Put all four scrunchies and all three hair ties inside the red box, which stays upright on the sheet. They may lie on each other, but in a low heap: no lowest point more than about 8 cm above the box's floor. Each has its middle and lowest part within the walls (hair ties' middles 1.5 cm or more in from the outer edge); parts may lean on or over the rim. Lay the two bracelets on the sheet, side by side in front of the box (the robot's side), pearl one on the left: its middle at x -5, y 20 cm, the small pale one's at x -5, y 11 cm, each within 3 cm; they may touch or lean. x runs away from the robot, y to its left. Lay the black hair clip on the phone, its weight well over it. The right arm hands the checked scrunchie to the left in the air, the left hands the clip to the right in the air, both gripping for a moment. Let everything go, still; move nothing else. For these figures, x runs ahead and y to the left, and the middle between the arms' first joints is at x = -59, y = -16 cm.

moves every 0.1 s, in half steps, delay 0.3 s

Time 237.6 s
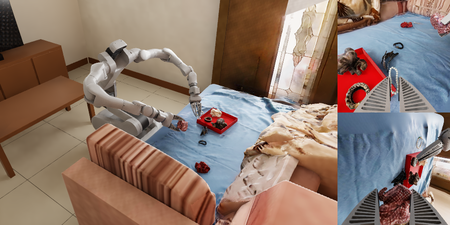C534 R520775621573560533536425556073e379696582 L554789672510561422401496484019e493699795

R545498541481488467500e518550509 L485538542502514502500e494532502
R541504543483488469500 L479554533500510504500
R537504535485490472500 L487542516500506502500
R533500527487492476500 L494530508
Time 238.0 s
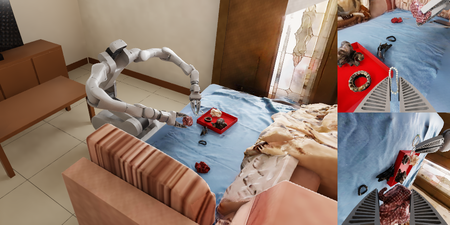C534 R531772629583545534511428568073e382702583 L552792683500563422400496497019e491699797

R518502513494496488500 L494522502
R506504506 L496516502e496524500
L496510502500502502514e494522502
L488516502500500504512
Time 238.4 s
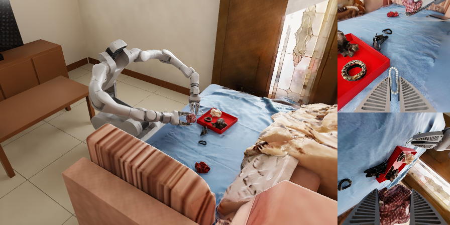C534 R537772635587533536494434575073e386709585 L550800687497563422400495501019e491704796

L494506502500500502508
hold
L500474508
L502456514
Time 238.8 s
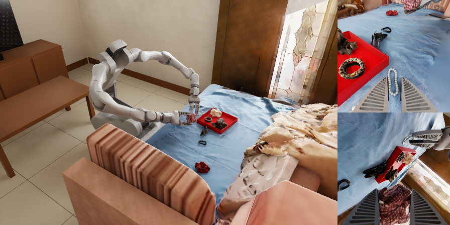C534 R538772636587533536493434575073e387709585 L549802687496563422400495501029e490706796

L501456516e485482519
L498478512e484502515
L484500511
L486492506
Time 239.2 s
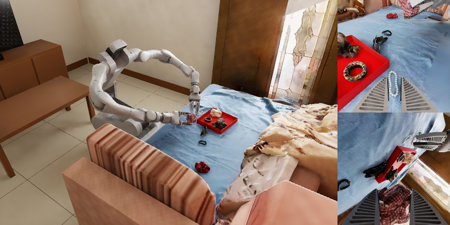C534 R538772636587533536493435575073e387709585 L551795688496562422400496501029e490703797

L496478504
L498482504e490506508
L498486502e488516510
L486504504
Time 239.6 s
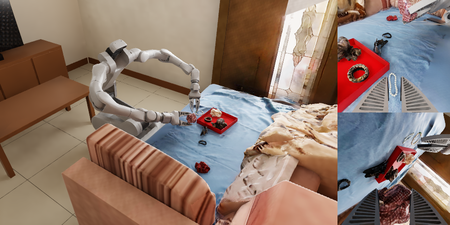C534 R538772636587533536493435575073e387709585 L550791690496563422400495501029e488703799

L488500502
L494490502
L498488502e488518508
L498492502e488528506
